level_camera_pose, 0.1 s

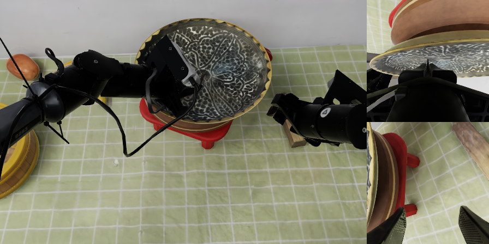R 193 548 338, -27 80 54, 82 49 -30, 53. L 17 517 396, 75 56 35, -43 1 90, 5. Camera 709, -1 86 52, 100 1 0
R548637335473580554582549470053 L504629349575556535457501590005

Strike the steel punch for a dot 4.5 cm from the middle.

R560652343488586550599515499060 L504629349575556535457501590000
